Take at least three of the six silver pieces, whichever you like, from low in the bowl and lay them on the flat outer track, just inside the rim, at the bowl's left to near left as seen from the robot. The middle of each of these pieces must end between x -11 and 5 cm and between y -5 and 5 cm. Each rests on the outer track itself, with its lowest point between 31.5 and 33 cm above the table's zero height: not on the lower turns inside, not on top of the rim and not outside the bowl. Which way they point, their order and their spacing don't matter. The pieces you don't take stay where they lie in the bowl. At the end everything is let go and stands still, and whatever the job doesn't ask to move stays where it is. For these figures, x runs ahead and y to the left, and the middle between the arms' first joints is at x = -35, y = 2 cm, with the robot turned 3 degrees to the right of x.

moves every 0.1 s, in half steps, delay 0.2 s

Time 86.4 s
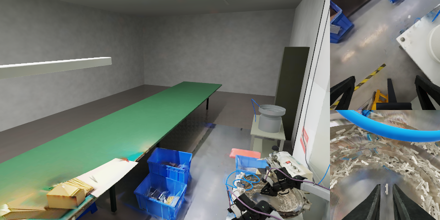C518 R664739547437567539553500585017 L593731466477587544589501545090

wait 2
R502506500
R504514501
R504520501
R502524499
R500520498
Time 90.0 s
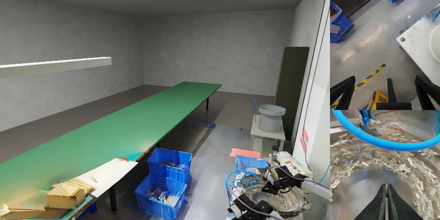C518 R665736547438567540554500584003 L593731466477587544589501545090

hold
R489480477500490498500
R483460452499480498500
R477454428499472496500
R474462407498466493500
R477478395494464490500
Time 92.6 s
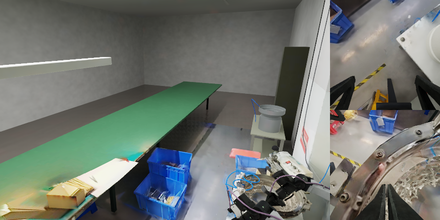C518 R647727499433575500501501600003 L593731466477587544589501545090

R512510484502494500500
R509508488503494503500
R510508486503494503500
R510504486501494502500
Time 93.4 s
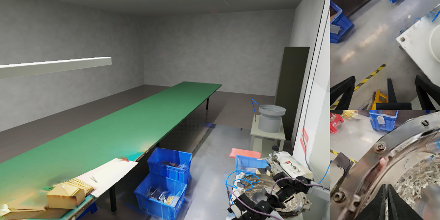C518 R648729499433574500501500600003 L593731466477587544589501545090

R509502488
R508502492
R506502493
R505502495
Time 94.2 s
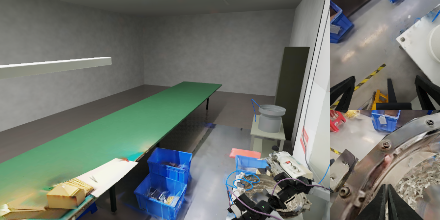C518 R649729497433574499498500600003 L593731466477587544589501545090

hold
R502502500500500498514
R502502500500500498507
R500488500
R498474501
R500456506
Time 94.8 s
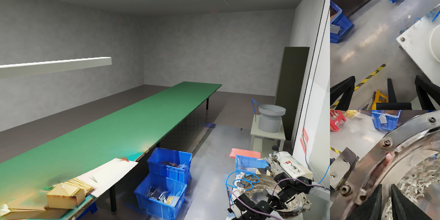C518 R649729497433574498498501600010 L593731466477587544589501545090

R499446512
R512466536501510494500
R530490555499520487500
R544520573498528483508
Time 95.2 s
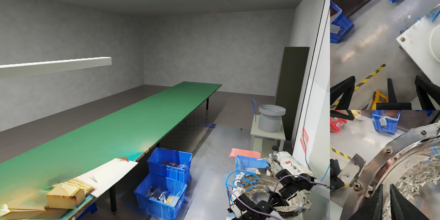C518 R650721497432573499498499600010 L593731466477587544589501545090

R548540580499534481508
R545548577500532484500
R545556575498532483500
R545552577500534485500
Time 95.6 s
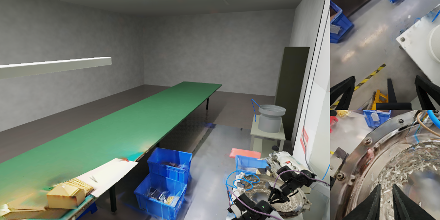C518 R657724506439579506511501599017 L593731466477587544589501545090

R541542574501534488500
R527526558504526493500
R522520553505522495500
R518516552505520497500
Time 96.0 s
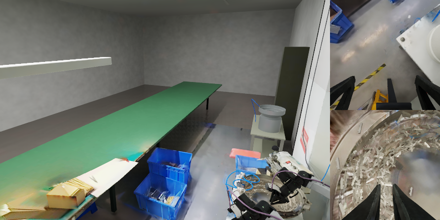C518 R664733514448584512525502597017 L593731466477587544589501545090

R518518552503522497500
R517514548503520497500
R512514542503516497500
R509516539503514497500
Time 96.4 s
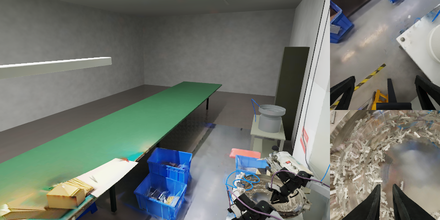C518 R668735519451586515532501595017 L593731466477587544589501545090

R509518539503514497500
R507518539502514499500
R507518539500514498500
R505516536500514498500
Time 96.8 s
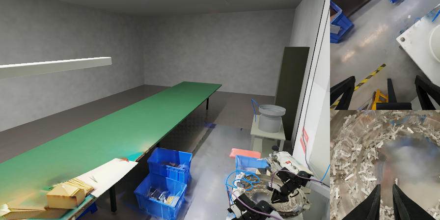C518 R669736521453586517535500594017 L593731466477587544589501545090

R502512533502512499500
R501512529502510499500
R500512527502508499500
R500510527502508499500
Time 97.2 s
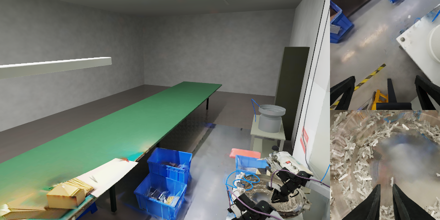C518 R670737522453587519537500593017 L593731466477587544589501545090

R498508526502508499500
R498508526502508499500
R499508522502506500500
R499502514
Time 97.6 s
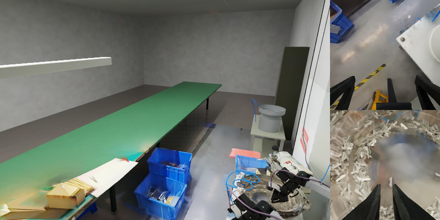C518 R670738524455587520539500592017 L593731466477587544589501545090

R499498506
hold
hold
hold
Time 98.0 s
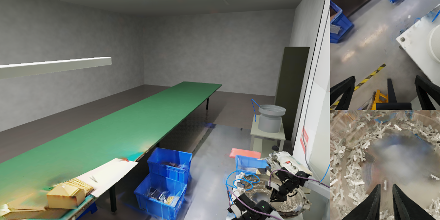C518 R670738526454586521541499591017 L593731466477587544589501545090

hold
R500512498
R500522498
R500522498
R499512498
R498500500
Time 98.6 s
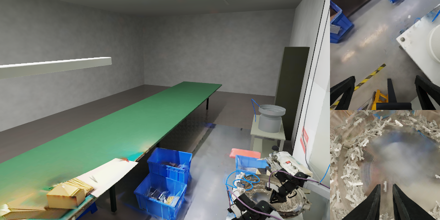C518 R671743525456588519541500591017 L593731466477587544589501545090

R498498500505498503500
R500498498
R501504496
R503508495502500500495
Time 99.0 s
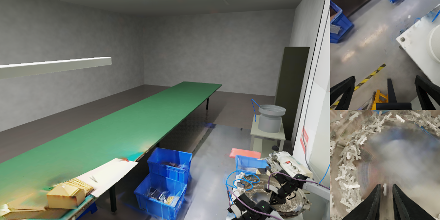C518 R670744526455587520541500591017 L593731466477587544589501545090

R503512495500500500495
R505512495499500498494
R507512496497500497495
R508512494497500495495
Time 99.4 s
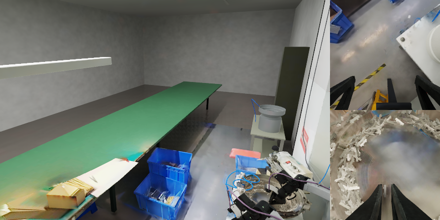C518 R669744526453586522541499591012 L593731466477587544589501545090

R508512494497500495495
R508512494497500495495
R510512494
R508512494
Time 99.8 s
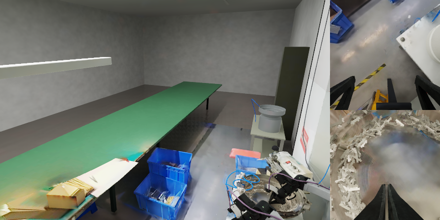C518 R669744526453585522541499591003 L593731466477587544589501545090

R508512492497500495500
R508512492495500495507
R508496494495500495500
R508480494495500495500
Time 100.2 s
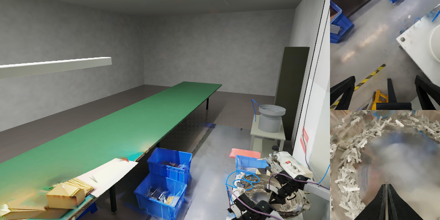C518 R669744526452585522541499591003 L593731466477587544589501545090

R505456495
R501436496
R496438501
R493450502504498507500
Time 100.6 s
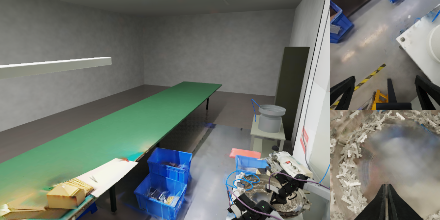C518 R671742525457588519541500591003 L593731466477587544589501545090

R493470502504498507500
R490474506504498507500
R485472509508498508500
R483470510508498510500
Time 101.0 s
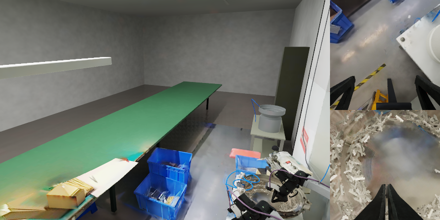C518 R672740524458589518541501591003 L593731466477587544589501545090

R485472509508498510500
R487478509506498508500
R488488505505498505500
R491492504
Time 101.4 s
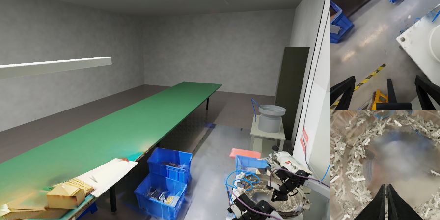C518 R671737525456588520541499591003 L593731466477587544589501545090

R495496503
hold
hold
hold
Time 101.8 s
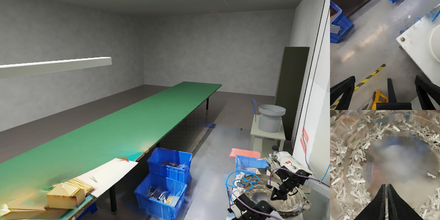C518 R671736526455587521541499591003 L593731466477587544589501545090

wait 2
R482484483500490500500
R463466466500480500500
R436446441498464500500
R423438419497456497500
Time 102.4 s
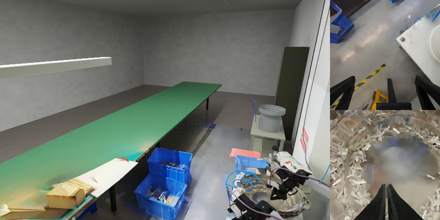C518 R666732525452585521536498593003 L593731466477587544589501545090

R431456413493456494500
R445476414490460489500
R456492419489466487500
R477502443491476487500
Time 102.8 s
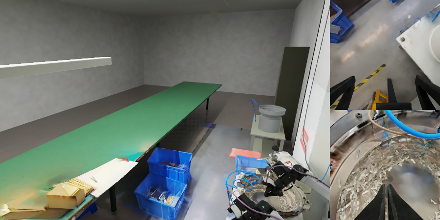C518 R653722515446583512517496599003 L593731466477587544589501545090

R481520446493478488500
R483530451493480488500
R475532451494478490500
R471534458494480490500
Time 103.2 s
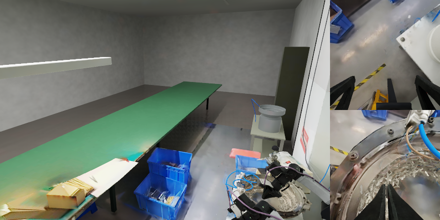C518 R647721508447585505505497600003 L593731466477587544589501545090

R477532468496484491500
R482526473496486493500
R489518479497490495500
R495520486497494495500
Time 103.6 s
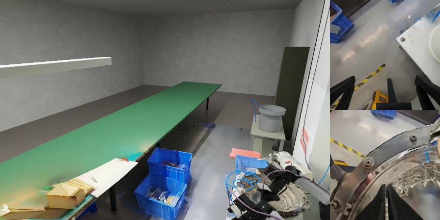C518 R643724503449586499496499600003 L593731466477587544589501545090

R498524491
R500530494
R502522492
R504512493
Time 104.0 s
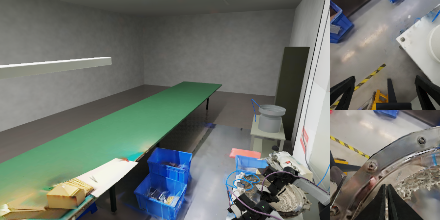C518 R642727502451587497494500600003 L593731466477587544589501545090

R506504491
R509502490
R511502490
R511502490
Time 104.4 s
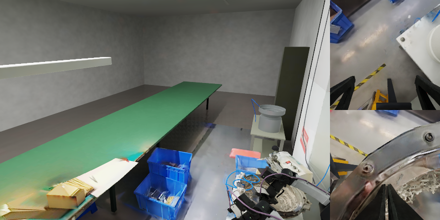C518 R641729503450587497494500600003 L593731466477587544589501545090

R511502490
R513502491
R513502491
R513502491
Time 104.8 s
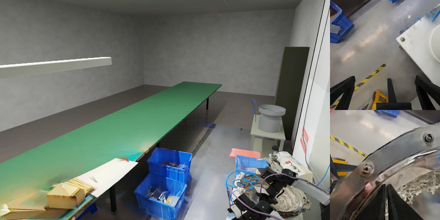C518 R641729503450586497494499600003 L593731466477587544589501545090

R510502492
R508502494
R506502493
R505502495
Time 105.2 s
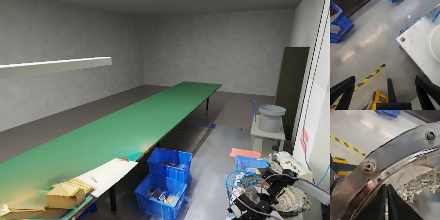C518 R642729502450586497493499600003 L593731466477587544589501545090

R503502497
hold
hold
hold
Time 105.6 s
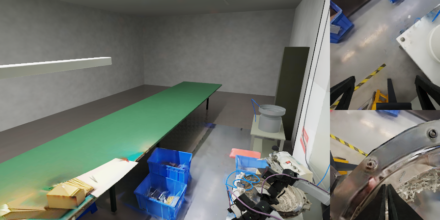C518 R642729502450587497493500600003 L593731466477587544589501545090

R500502498500500500514
R500500498500500500507
R500488500
R500476502
R501458504501500504500
R500452508501500511500
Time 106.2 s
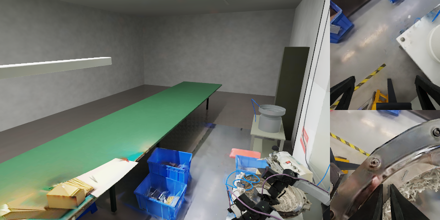C518 R643728500451587496493500600010 L593731466477587544589501545090

R516454510499504512500
R532450512497508514500
R548444516498512518535
R562428515501514527535
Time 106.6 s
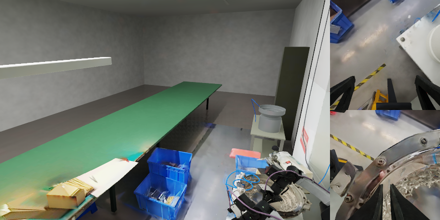C518 R645722500448586496493501600010 L593731466477587544589501545090

R548438508502510525518
R521458505501506519500
R489480512501502513500
R479498517500502506500
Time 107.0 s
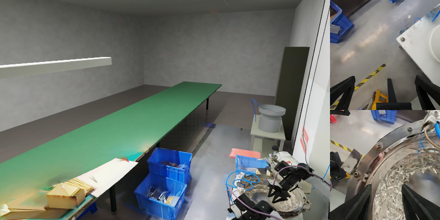C518 R656713500441581500499500600044 L593731466477587544589501545090

R479500519500502506500
R481500520500502506500
R481500518
R486498513
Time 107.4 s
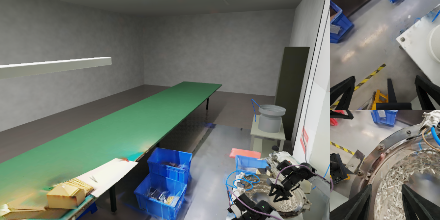C518 R655713500440580499498500600044 L593731466477587544589501545090

R494498509
R499496504
R502494500
R502496499
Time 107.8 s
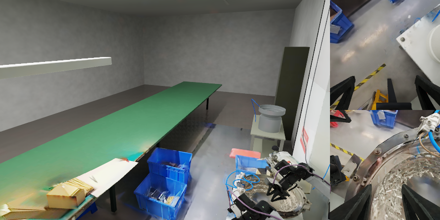C518 R653713502439579499499500600044 L593731466477587544589501545090

R504498499
R502498499
R502496499
R502498499
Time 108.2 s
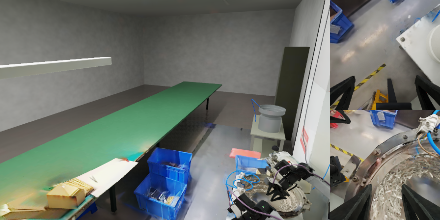C518 R653713502439579499499500600044 L593731466477587544589501545090

R502498499
R502498499
R502498499
R502498499
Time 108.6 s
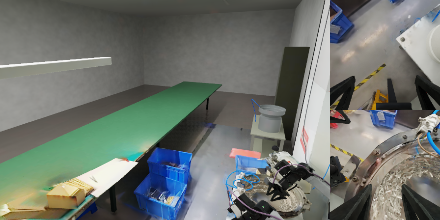C518 R653713502439579499499500600044 L593731466477587544589501545090

R502498499
R502498499
R502498499
R502498499
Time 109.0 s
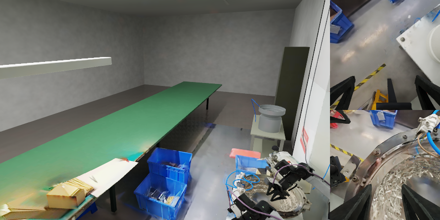C518 R653713502439579499499500600044 L593731466477587544589501545090

R502498499
R502498499
R502498499
done
